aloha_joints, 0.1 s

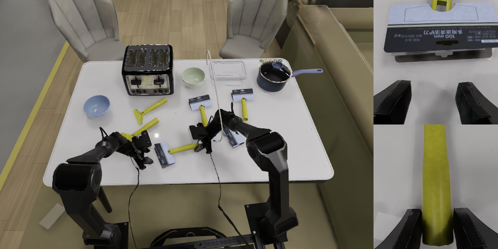R joints 16 125 -84 38 55 -103, 362 -47 15, -11 49 -87, 98 19 -1, 27. L joints -9 104 -52 -42 41 100, 317 171 28, 11 -44 -89, -96 -29 2, 39. Camera -86 27 906, 54 -4 -84, -6 -100 0
[-0.159, 1.809, -0.901, -0.740, 0.710, 1.742, 0.48, 0.284, 2.184, -1.459, 0.657, 0.953, -1.801, 0.33]

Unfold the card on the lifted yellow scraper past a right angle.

[-0.256, 1.867, -0.959, -0.739, 0.690, 1.648, 0.49, 0.283, 2.182, -1.459, 0.657, 0.958, -1.797, 0.00]
